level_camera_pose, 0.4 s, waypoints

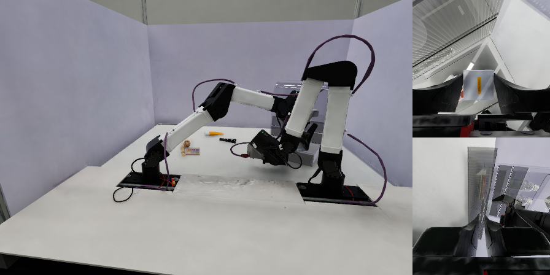R 325 352 857, 28 27 92, 5 -96 26, 10. L 421 336 915, 69 66 30, 40 0 -92, 72. Camera 403, 0 32 95, 100 0 0
R581588464528527592505404526010 L605584479569566530540500408072

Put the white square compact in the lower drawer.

R581588464528527592505404526000 L607591478570562535545500411056
